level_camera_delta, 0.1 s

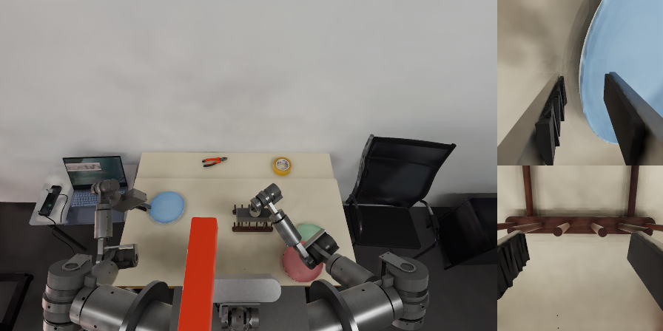R 56 1346 568, 0 99 17, 100 0 1, 66. L -509 1433 675, 49 87 10, 85 -50 16, 25. Camera 1478, 2 83 56, 100 -2 0

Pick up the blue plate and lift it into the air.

R500500500500500500499 L502504500500501500499
